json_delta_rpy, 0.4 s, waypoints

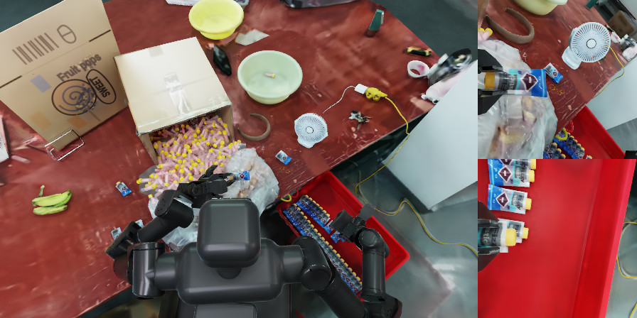R 198 -526 -71, 17 -20 -96, -72 -69 2, 19. L 383 -3 179, 45 -71 -54, -84 -12 -53, 19. Camera -114 -24 1282, 47 -1 -88, -4 -100 -1

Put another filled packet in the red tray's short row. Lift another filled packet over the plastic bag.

{"right": {"position": {"x": -28.1, "y": -22.6, "z": -74.4}, "rotation": {"roll": -0.3, "pitch": 2.3, "yaw": -7.7}, "grip": 0.07}, "left": {"position": {"x": -3.3, "y": -120.6, "z": 0.4}, "rotation": {"roll": 14.6, "pitch": -9.8, "yaw": -7.1}, "grip": 0.07}}
